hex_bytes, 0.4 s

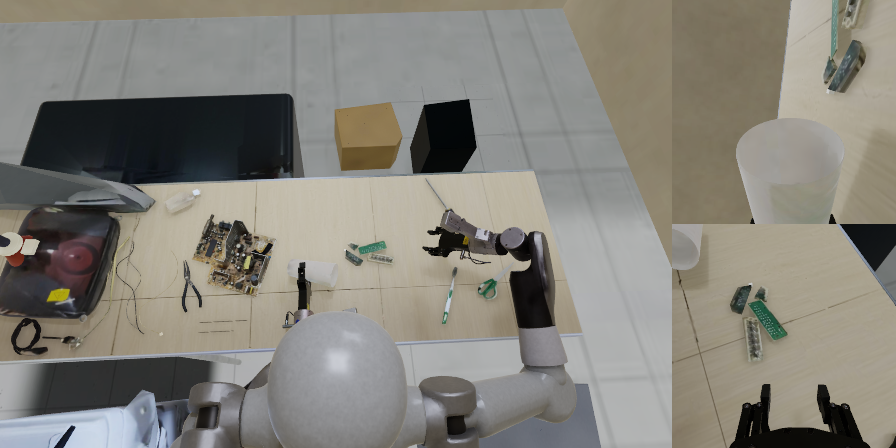R 292 1023 381, -65 70 31, 36 -8 93, 46. L -89 1108 307, -3 24 97, 17 96 -23, 62. Camera 1179, 1 92 39, 100 -1 0

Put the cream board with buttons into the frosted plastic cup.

7E578C8D8AA968D61955E800800800800800800B02
